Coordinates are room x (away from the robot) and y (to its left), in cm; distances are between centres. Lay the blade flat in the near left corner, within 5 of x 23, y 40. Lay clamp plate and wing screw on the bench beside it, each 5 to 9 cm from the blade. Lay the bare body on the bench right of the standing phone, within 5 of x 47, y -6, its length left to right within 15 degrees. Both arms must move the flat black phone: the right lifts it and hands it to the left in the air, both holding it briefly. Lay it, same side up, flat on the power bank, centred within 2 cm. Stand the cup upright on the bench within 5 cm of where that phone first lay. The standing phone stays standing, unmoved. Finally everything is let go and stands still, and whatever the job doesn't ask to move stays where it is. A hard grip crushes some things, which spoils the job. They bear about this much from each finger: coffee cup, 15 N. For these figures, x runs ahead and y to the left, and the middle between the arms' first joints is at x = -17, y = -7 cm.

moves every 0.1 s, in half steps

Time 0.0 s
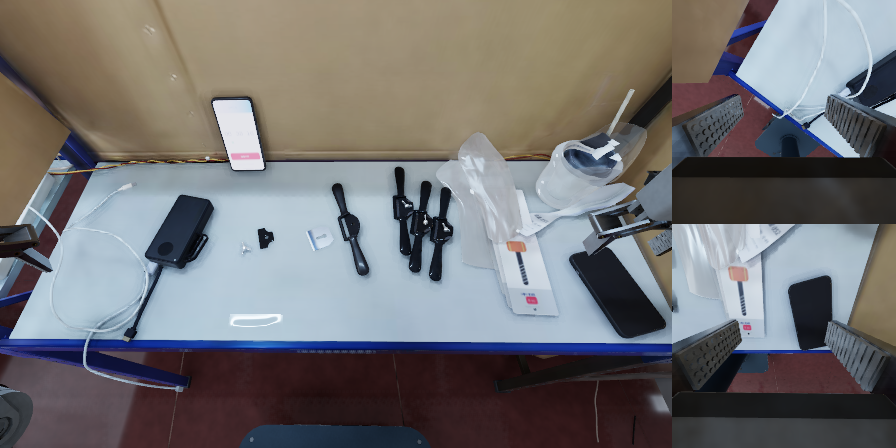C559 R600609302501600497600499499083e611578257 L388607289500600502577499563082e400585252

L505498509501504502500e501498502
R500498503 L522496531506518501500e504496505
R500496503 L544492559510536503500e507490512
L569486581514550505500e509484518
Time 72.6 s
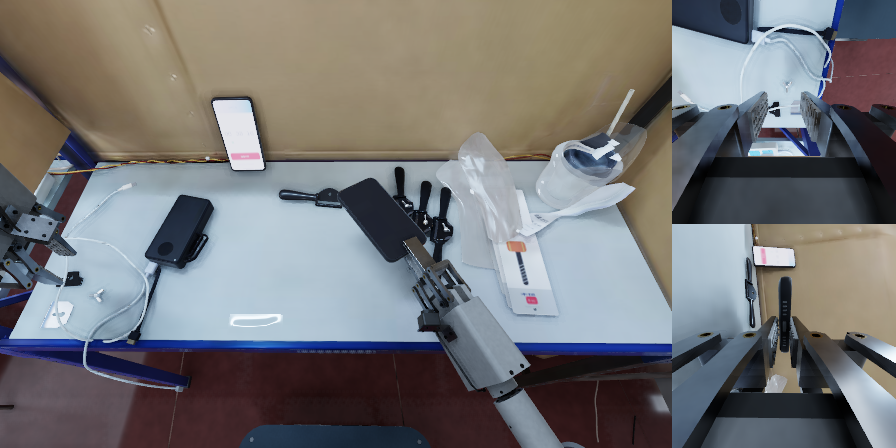C559 R522611308453499589510401504011e621598196 L398607297485599501500500400036e386580257

R353482478506466485490e484498599
R385486476507470487490e485496581
R416490480507478489490e488494560
R456494489503488495490e492496535
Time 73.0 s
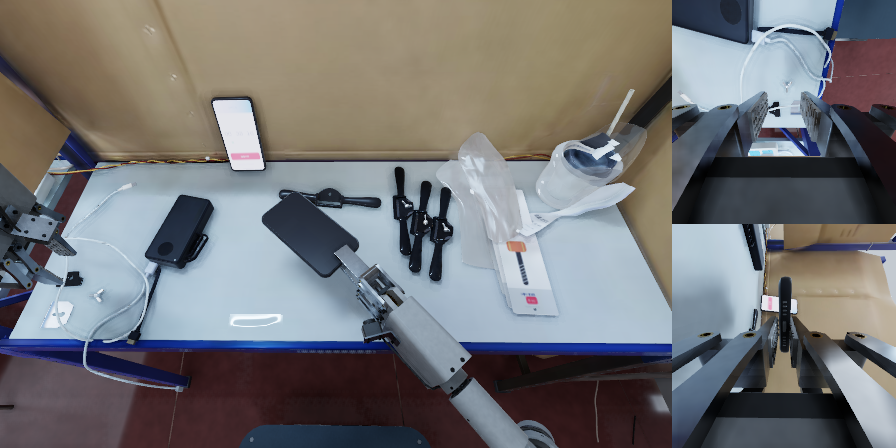C559 R499609303437500578501400501011e619597211 L398607297485599501500500400036e386580257

R483496495e497498512
hold
hold
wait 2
L500500503e500500500
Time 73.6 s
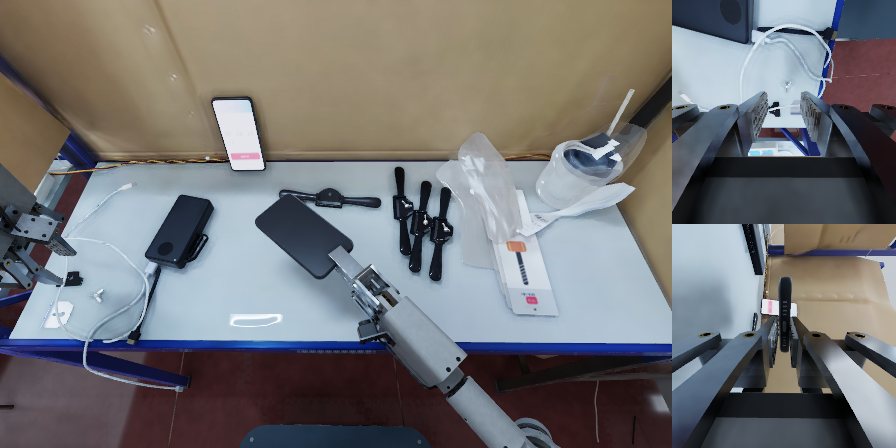C559 R498609302436501577500400501012e618597212 L398607297485599500500500400036e386580257

L497502510507496505500e500500500
L495502519511490511500e499500498
L494504528515486516500e497500500
L494504538522484518500e496500498
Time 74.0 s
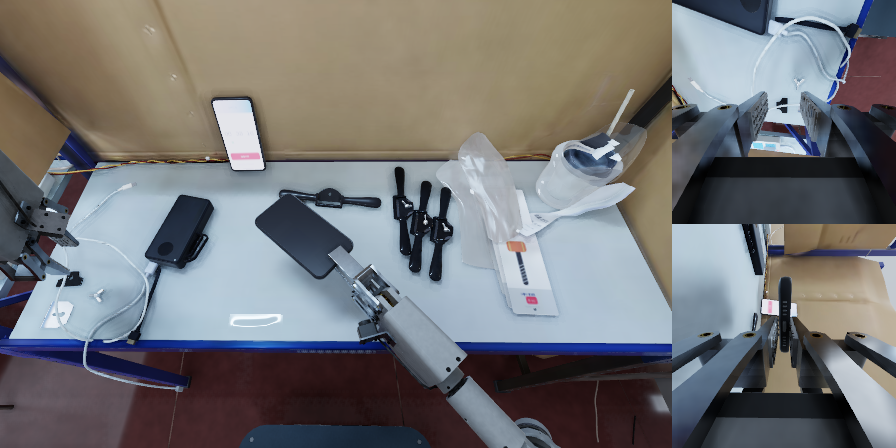C559 R498609302436501577500400501012e618597212 L397608302477597509508511401036e386580256

L493504546529484521500e495502497
L495500555534484524500e495502494
L500494558541486526500e496502495
L508486562547490524500e494502492
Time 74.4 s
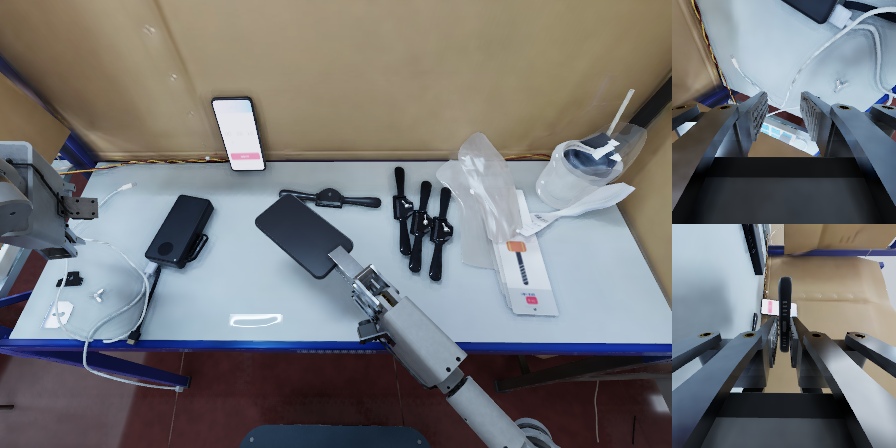C559 R498609302436501577500400501012e618597212 L397607314458585532516542410036e385581255

L518482565550496522500e494504492
L533476565556502520500e495504491
L550472557558508516500e494506489
L571470549558516513500e495506491
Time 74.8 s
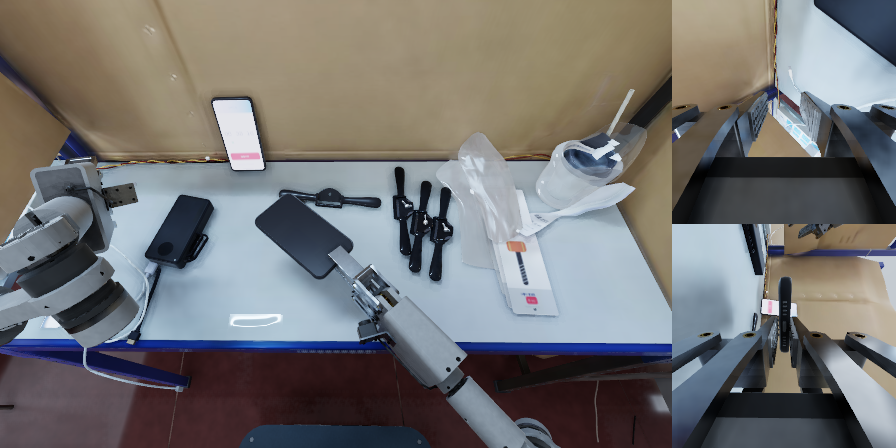C559 R498609302436501577500400501012e618597212 L406600329450557565507578437036e384582254

L591470538556526510500e497506490
L610474520552534505500e496508488
L627482500548540500500e497508487
L641492479543546497500e499508488
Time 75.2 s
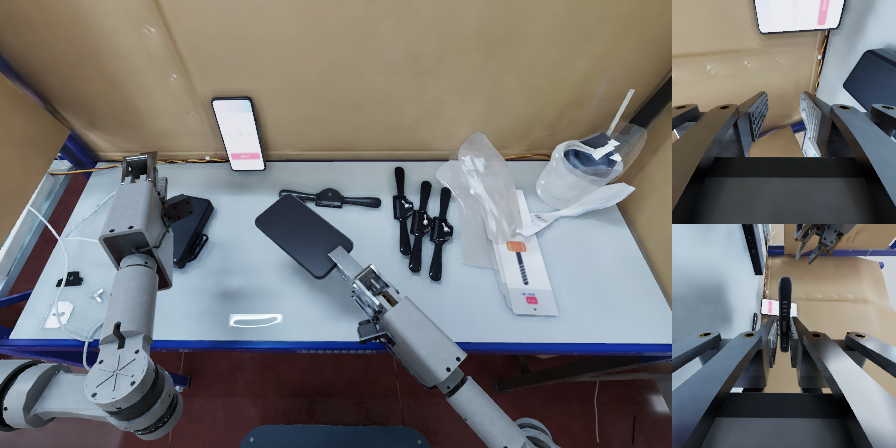C559 R498609302436501577500400501012e618597212 L432595332472524593495596474036e383583251

L645504455536550494500e499508488
L646516434529552495500e497508487
L643526416521554494500e500510487
L629536402515552493500e497508487
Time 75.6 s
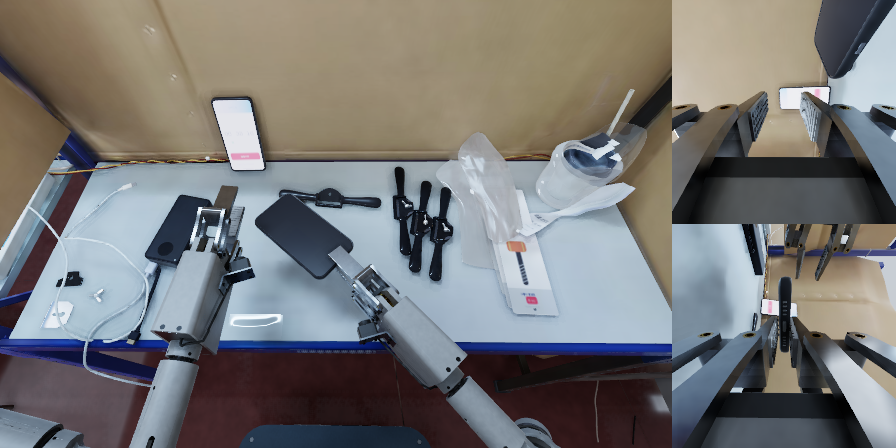C559 R498609302436501577500400501012e618597212 L463598317512504599496600496036e383585248

L611542395511548494500e497508487
L594542396505546496500e497506490
L573540402502538496500e494504492
L554536417500530497500e498506491
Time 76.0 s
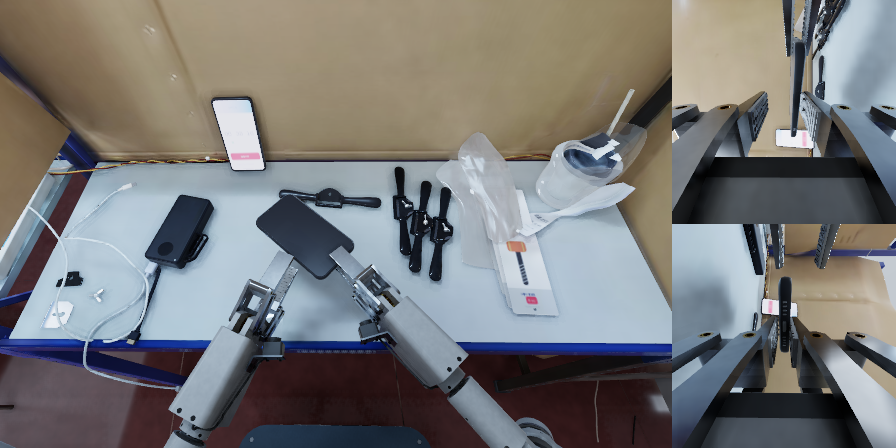C559 R498609303436501577500400501012e619597212 L483607295543499591499600501036e382586246

L537526438500524500500e496504495
L520516464500512500500e498502497
L506506488e502500499
hold
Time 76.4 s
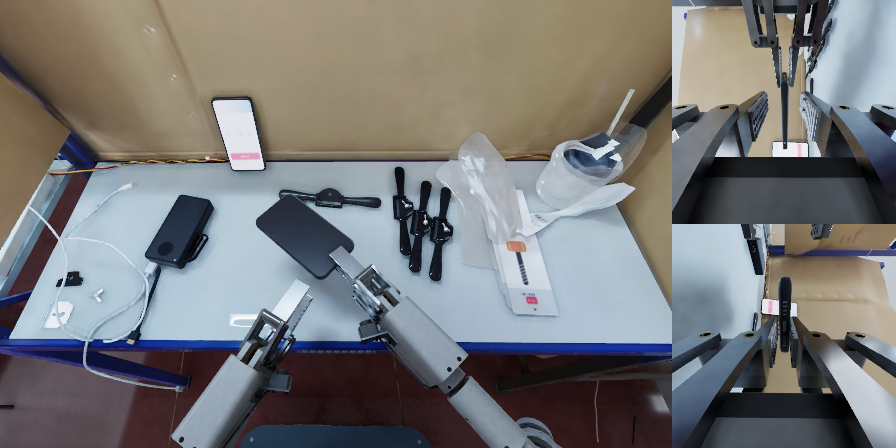C559 R498609303436501577500400501012e619597212 L486609289550499587500600501036e382587246

hold
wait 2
L514500517e507494509
L535502551e524486524
L537500557e527484527
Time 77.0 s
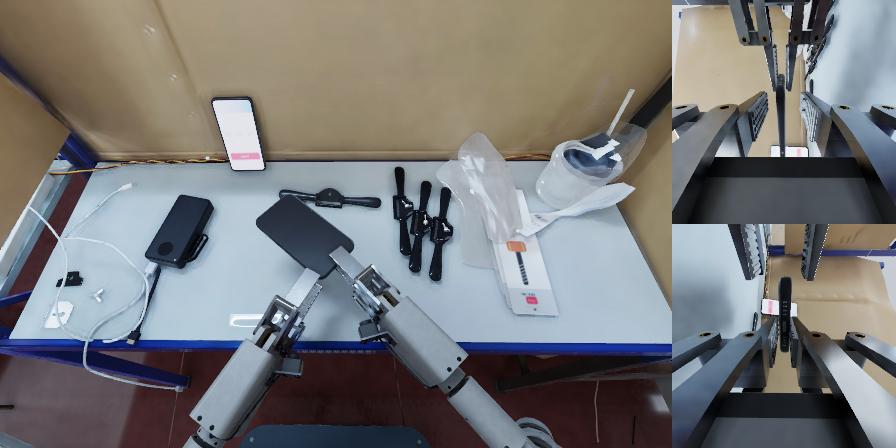C559 R498609303436501577500400501012e619597212 L490610295550500587500600501036e385586248

L518494529e511492514
L503496508
hold
hold
hold
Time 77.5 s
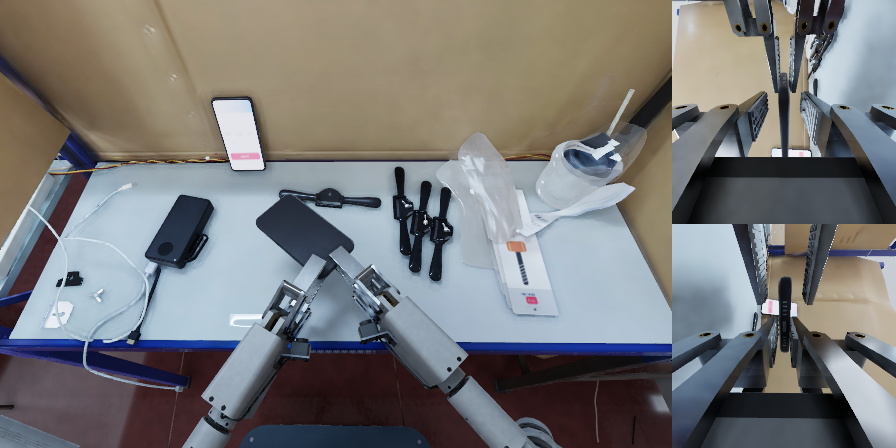C559 R498609303436501577500400501012e619597212 L492610298549499587500600501036e387585250

L500500500500500500464
L500500500500500500464
L500500500498500501475
L500500500500500503489
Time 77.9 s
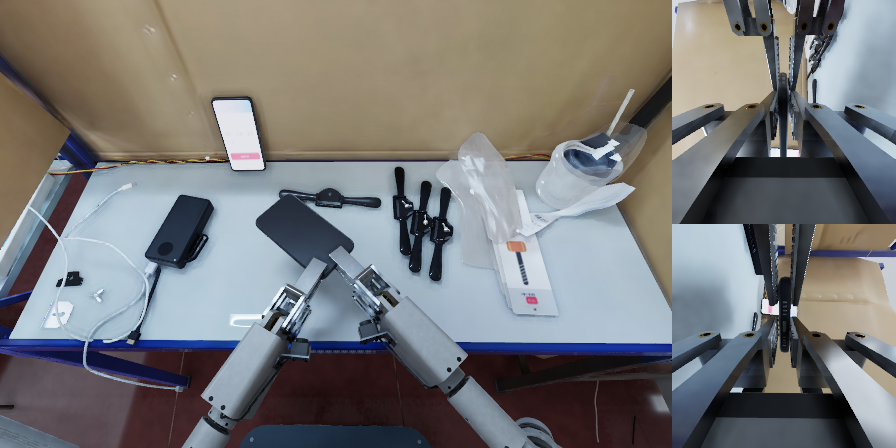C559 R498609302436501577499400500012e619597212 L492610298549500587500600500011e387585250

L500500500501500502489
L500500500500500500489
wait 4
R500500500500500500540
R500500500500500500540
R500500500502500499540
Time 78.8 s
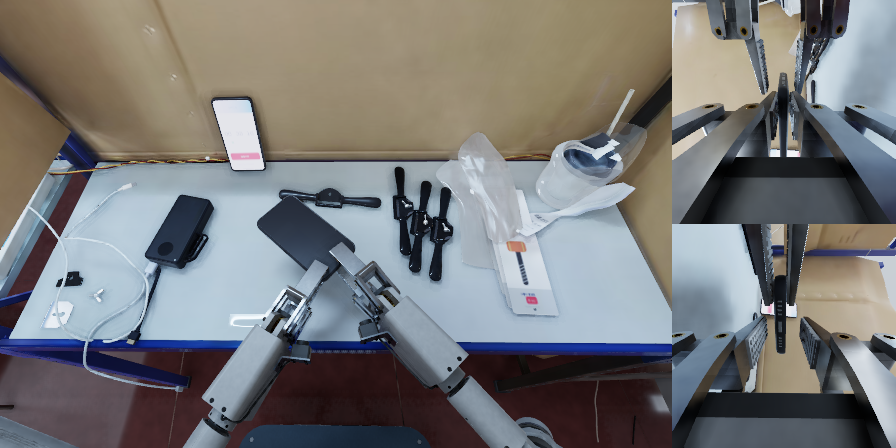C559 R498609303436500577500400501043e619597212 L492611297550501587499600500011e386585249

R500500500502500499540
R500500500500500500530
R500502500499500498519
R500502500500500500506
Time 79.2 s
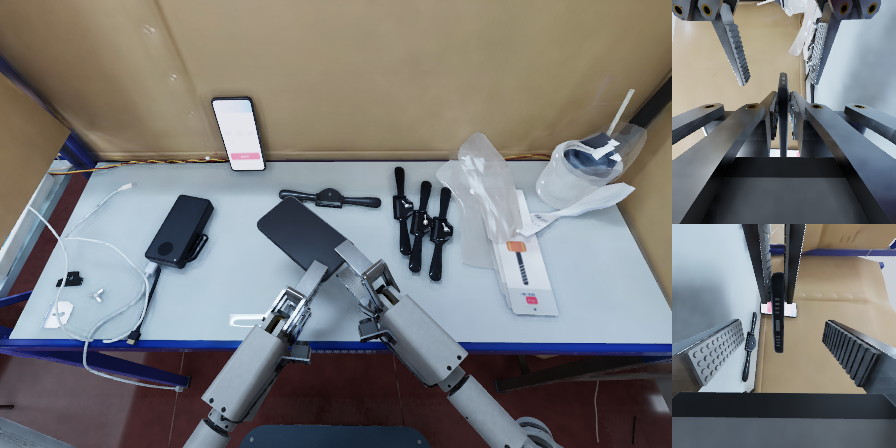C559 R498608303436500577500400500079e619597212 L492611297550501587499600500011e386585249

hold
hold
hold
hold
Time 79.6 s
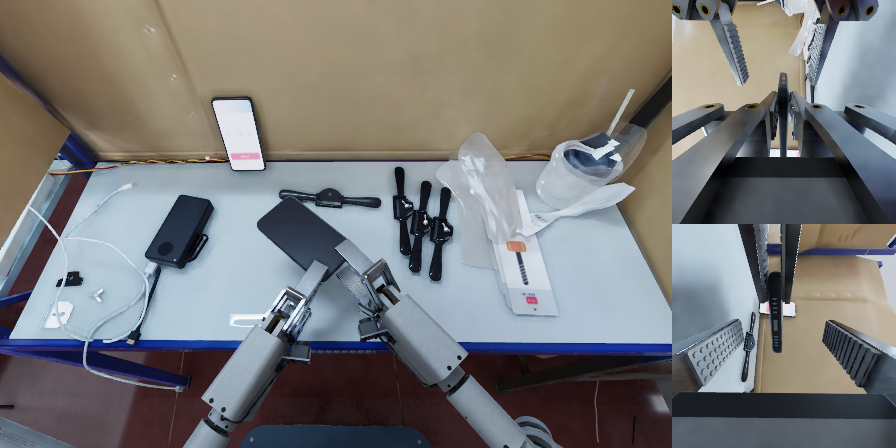C559 R498608303436500577501400500079e618597213 L492611297550501587499600500011e387585249

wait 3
L481496525499490498490e502502499
L432488581495460497490e515506493
L369492621488428497490e529514485
L320512613479412499490e534516478
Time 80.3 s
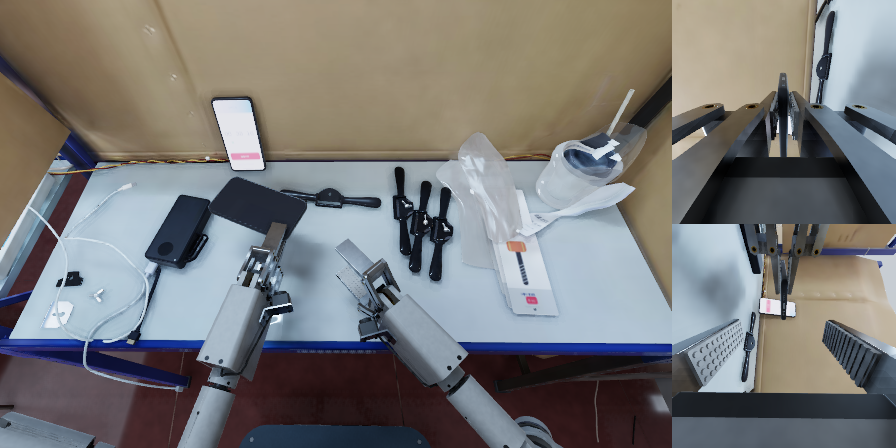C559 R498608303436500577501400500079e618597213 L471609316513506599503600493011e390587247

L305538572470412501490e533516477
L332550525468426502490e530514479
L399536498478454502490e522510486
L466512496493484501490e511504494
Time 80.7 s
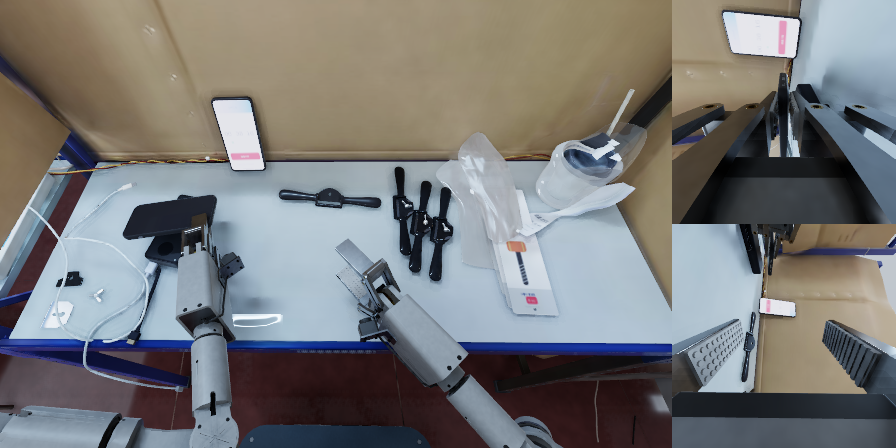C559 R498608303436500577501400500079e618597213 L440617322467523591508597478011e395589244

L496504498
hold
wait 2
L502508499
L502516499
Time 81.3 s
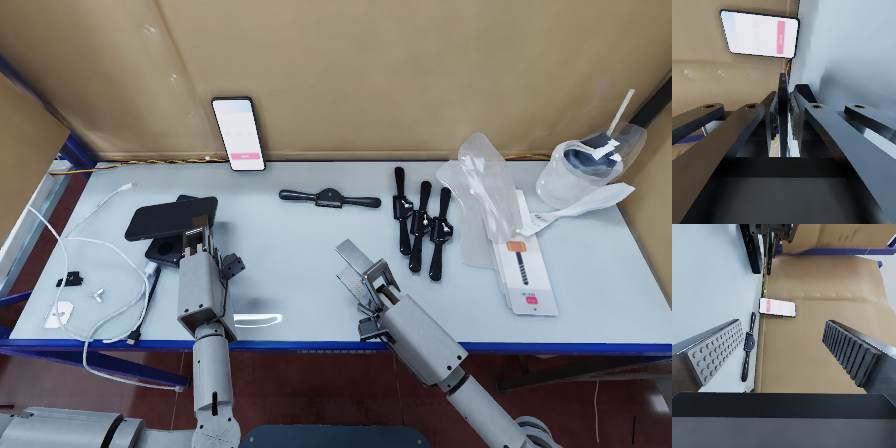C559 R498608303436500577501400500079e618597213 L441618322467524591508597478011e396590243

L500520497
L500520497
L502520499
L500518500
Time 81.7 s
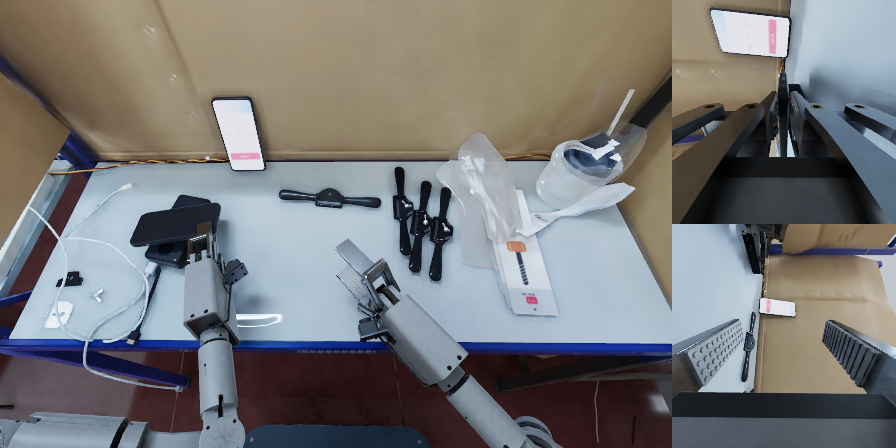C559 R498608303436500577501400500079e618597213 L440622321467524591508597478011e396590242

L500510500500500500516e503496508
L500504500500500500516e503494510
L501500502499500498514
L500500500499500498505
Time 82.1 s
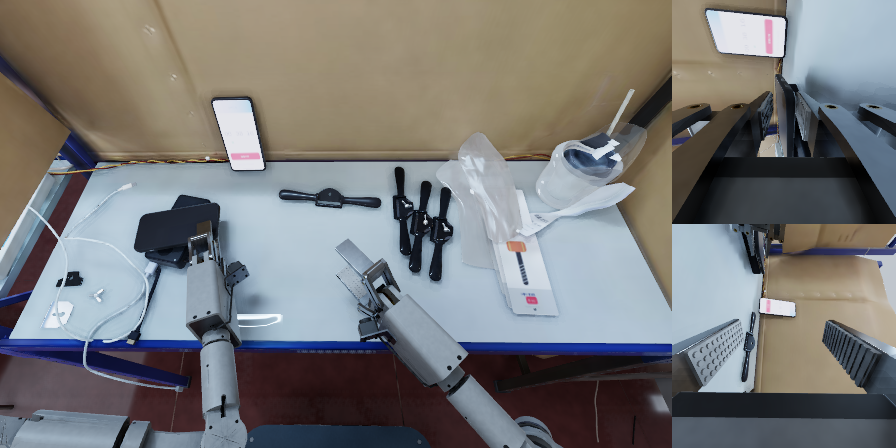C559 R498608303436500577501400500079e618597213 L441624321467524591508597477025e397590243

hold
hold
hold
L500506500
L502514499
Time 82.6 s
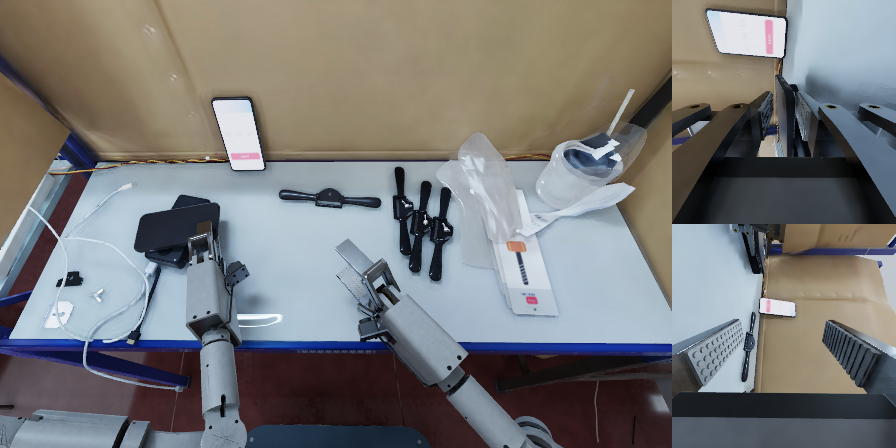C559 R498608303436500577501400500079e618597213 L441624321467524591508597477025e397590243

L500518500
L500518500
L503508490
L507502479
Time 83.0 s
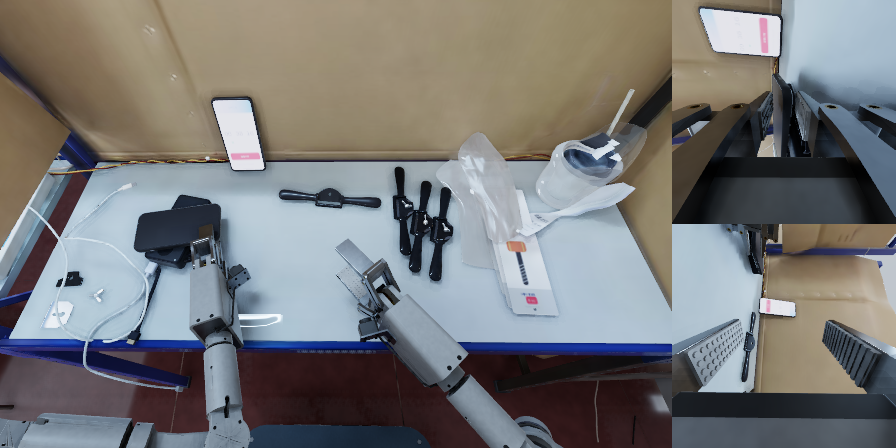C559 R498608303436500577501400500079e618597213 L441627321467524591508597478025e397590242

L508502478
L508502478e511498501
L508500478e511498504
L510500480
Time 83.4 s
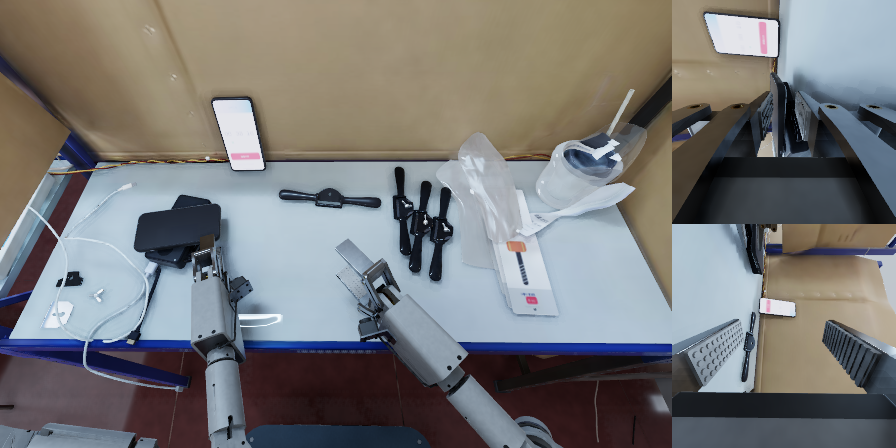C559 R498608303436500577501400500079e618597213 L442627316467524591508597478025e399591241

L508502478
L508500478
L508484478
L508470481
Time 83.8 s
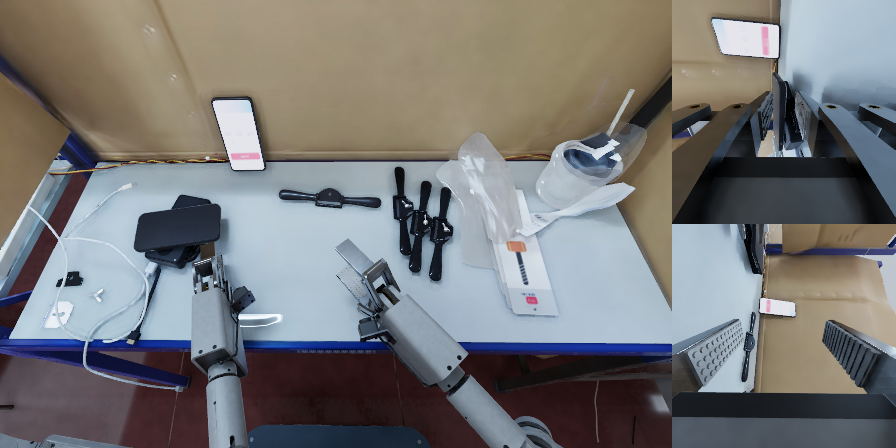C559 R498608303436500577501400500079e618597213 L444625311467524591508597477025e400591240

L508454484
L508440484e510486525
L508436484e512482529
L507434487
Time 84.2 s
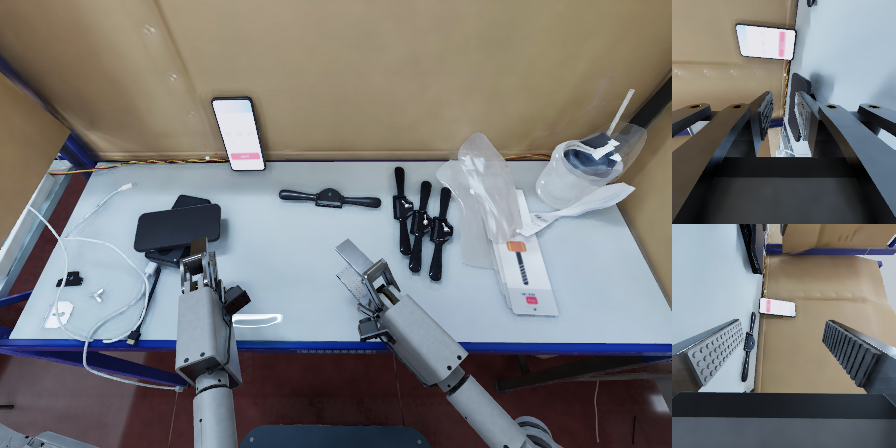C559 R498608303436500577501400500079e618597213 L446612307467524591508597477025e402589244

L505464493
L503494500
hold
hold
R502498503498502501500e497502492
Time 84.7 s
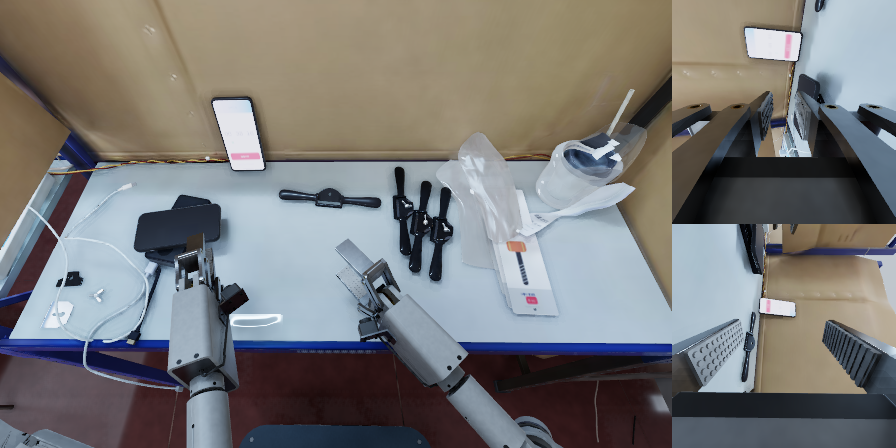C559 R498608303437500577501400500079e618597212 L446609306467524591508597477025e402588245

R512500509494504505500e497504487
R524502517490506510500e500502484
R537502524485510517500e502502480
R549502530482514522500e503504475
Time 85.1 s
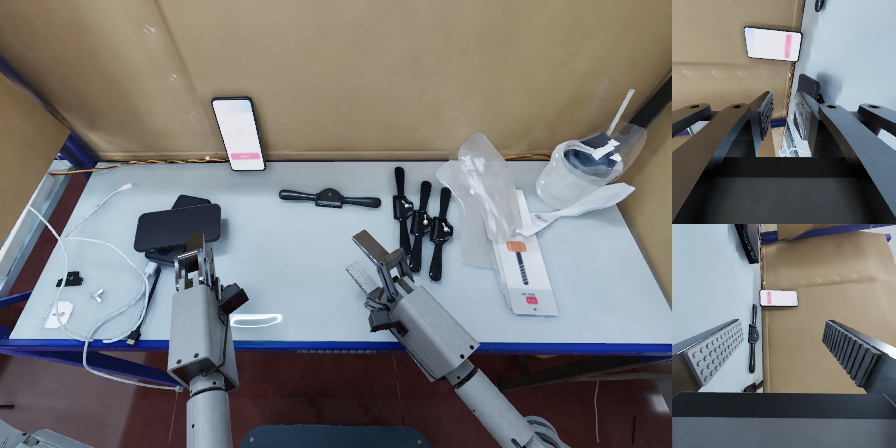C559 R505609307441501581511401509079e619598209 L446609306467524591508597477025e402588245

R561504536478516527500e504504469
R574508539476518531500e504504463
R585508540476520534500e504504459
R595510540476522537500e504502456
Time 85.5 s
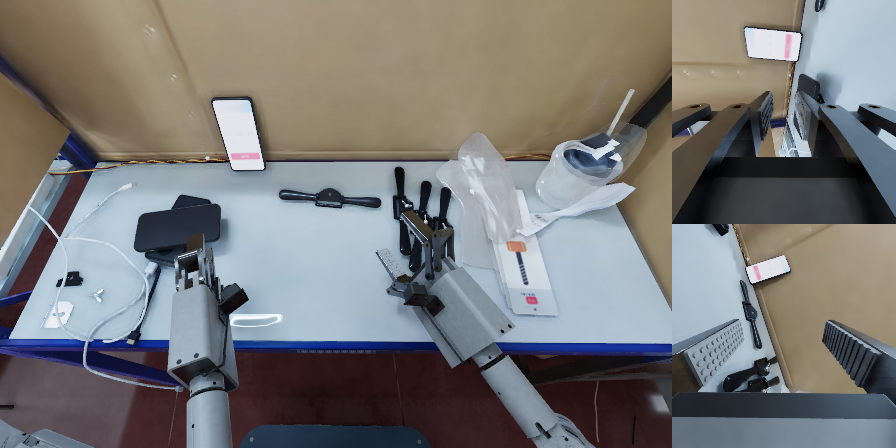C559 R522610316453503588538411523079e620599201 L446609306467524591508597477025e402588245

R608512540476526541500e503502455
R614512535478526543500e504500454
R622512529479526542500e505498451
R630512523482528542500e505498448
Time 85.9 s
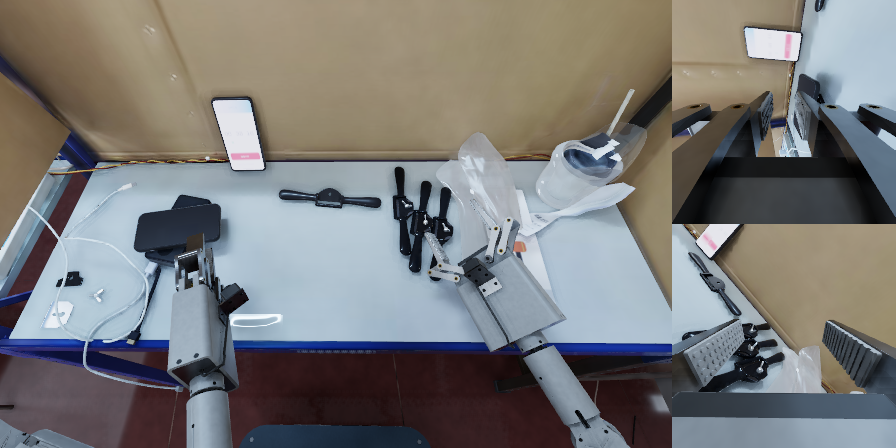C559 R547612323470505595570434526079e621598191 L446609306467524591508597477025e402588245

R630510517483528544500e505496451
R631510512486526541500e505494451
R631508504489526541500e503494452
R627506497492524539500e504492454
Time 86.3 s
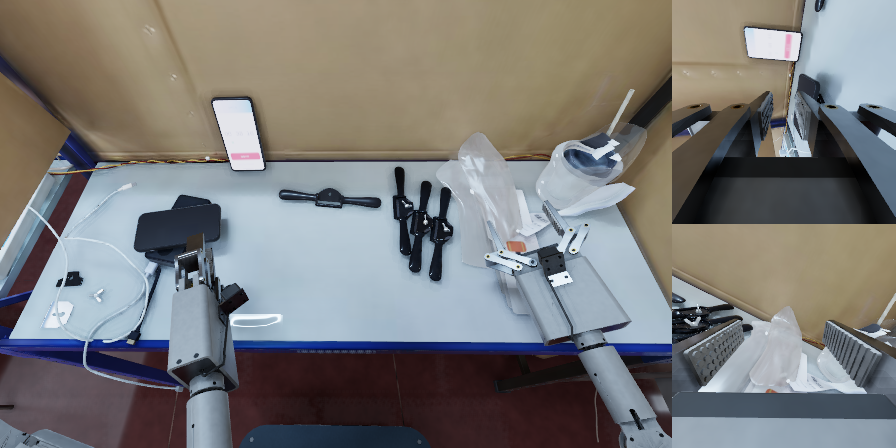C559 R575614325487508599592464514079e621597180 L446609306467524591508597477025e402588245

R619502493494522535500e504492456
R614500490495522532500e502492460
R602500484498520530500e503492465
R590500482499518524500e503492468
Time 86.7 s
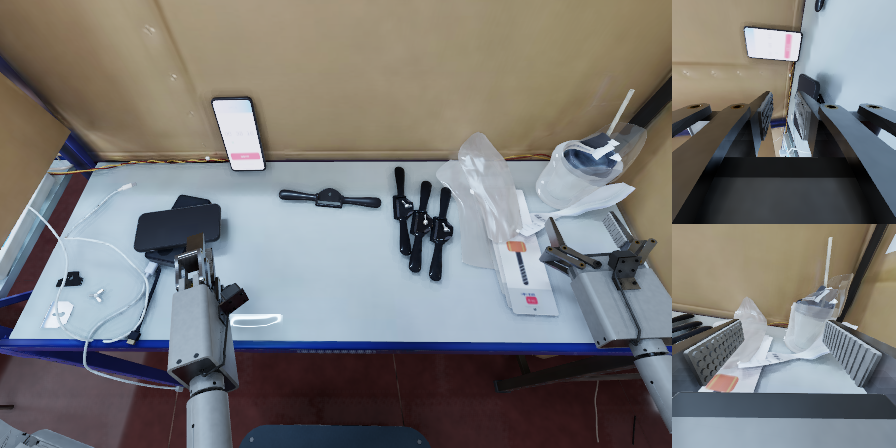C559 R599614323501509600599488500079e622596172 L446609306467524591508597477025e402588245

R576498486500514520500e502492473
R561496487501512517500e501494479
R544496488500508510500e500496484
R522498493499504506500e501498492
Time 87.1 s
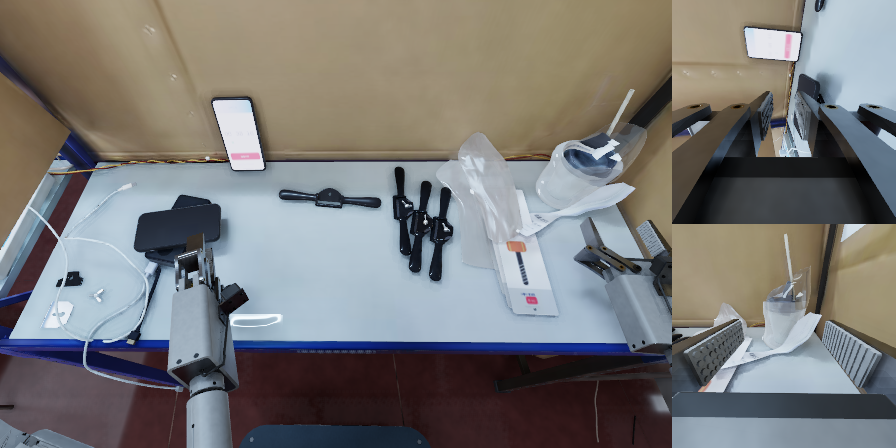C559 R610613320508509599600499492079e622594168 L446609306467524591508597477025e402588245

R509500498e500500497
hold
hold
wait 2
R500508516e505504516
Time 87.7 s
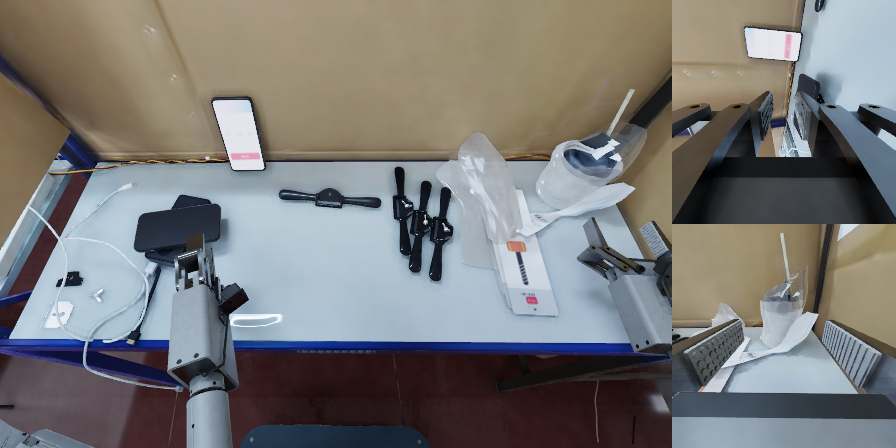C559 R611614321508510599600500492079e622595170 L446609306467524591508597477025e402588245

R502528554e503514556
R504542599497498500500e498524598
R503544630494498499500e493524627
R505532636496500501500e489516635
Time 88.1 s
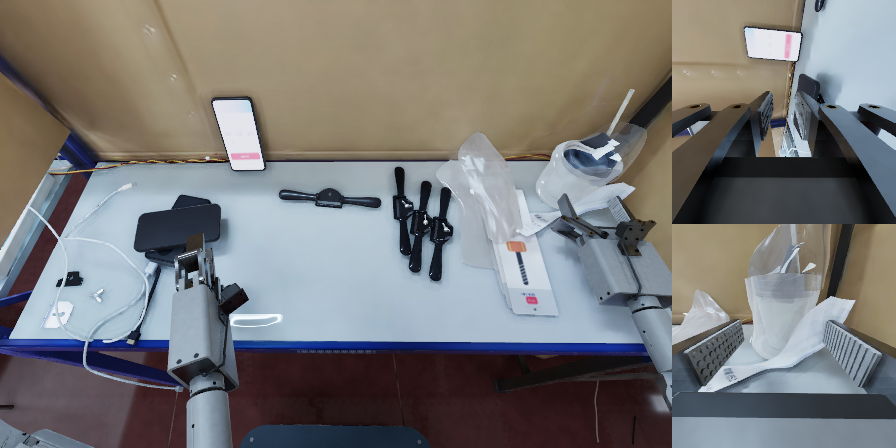C559 R612623342508513599600500492079e621599188 L446609306467524591508597477025e402588245

R504518619497502502500e489506618
R504506576e491500576
R497496532e496500531
R498496507
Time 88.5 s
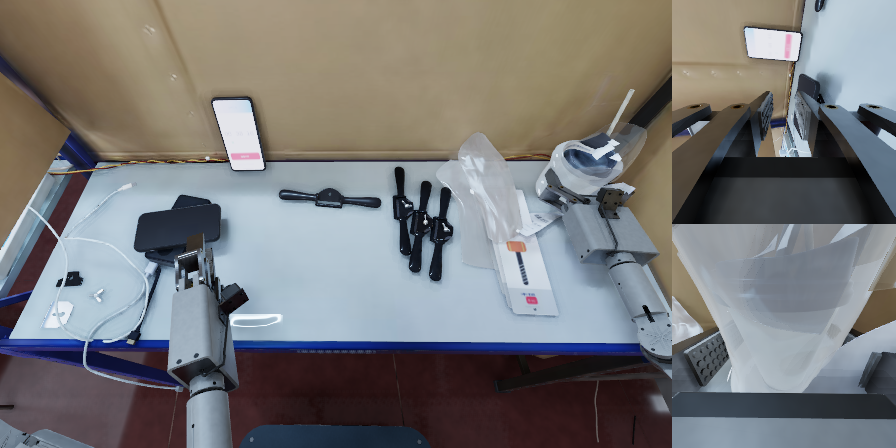C559 R612624356508513599600501491079e620599203 L446609306467524591508597477025e402588245

hold
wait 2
R500500500499500498495
R500500500499500498495
R502500499500500500495
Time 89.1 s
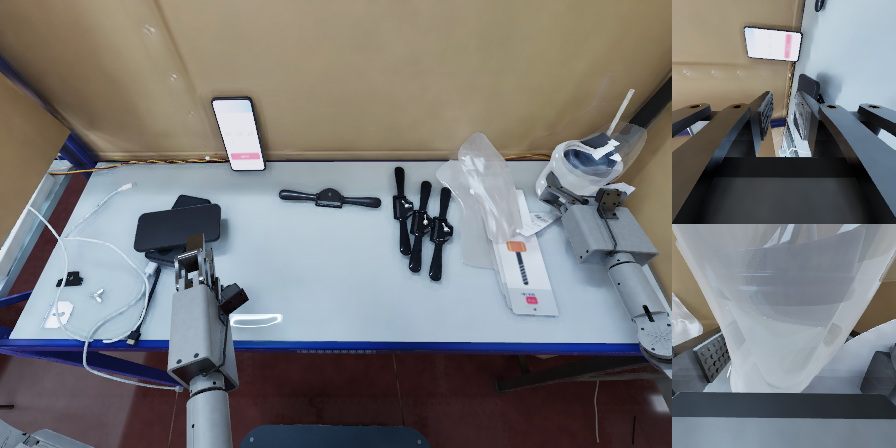C559 R612625356508514599600500492074e619599203 L446609306467524591508597477025e402588245

R500500500500500500495
R500500500500500500495
R500500500500500500495
R500500500500500500495
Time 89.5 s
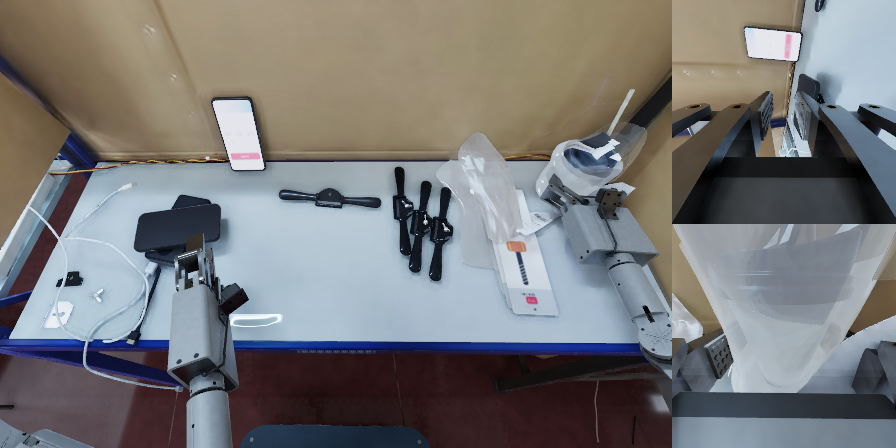C559 R612625355508514599600500492069e619599203 L446609306467524591508597477025e402588245

R500500500500500500495
hold
hold
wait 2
R500492497
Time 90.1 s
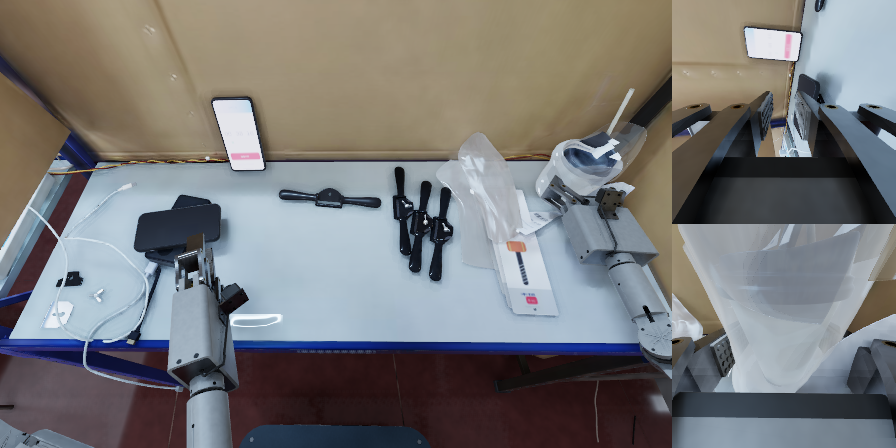C559 R612625355508514599600500492065e618600202 L446609306467524591508597477025e402588245

R501486494
R500472484
R500458477
R502474486
